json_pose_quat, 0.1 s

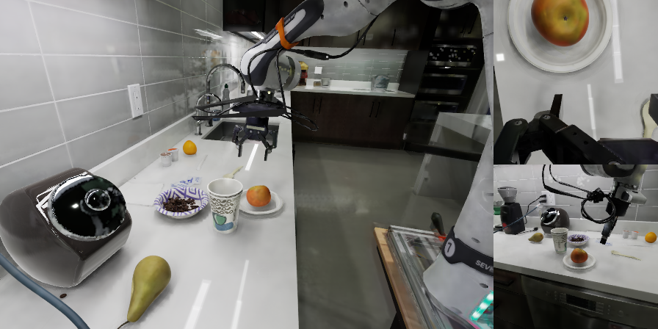R 535 -258 108, 2 25 -97, 100 1 2, 86. Camera 368 491 422, 22 -89 -40, -97 -26 4
{"arm": {"position": [0.535, -0.258, 0.108], "rotation": [0.082, -0.698, -0.705, -0.097], "gripper": 0.086}}

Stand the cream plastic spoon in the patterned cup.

{"arm": {"position": [0.562, -0.300, 0.100], "rotation": [0.101, -0.711, -0.687, -0.111], "gripper": 0.060}}
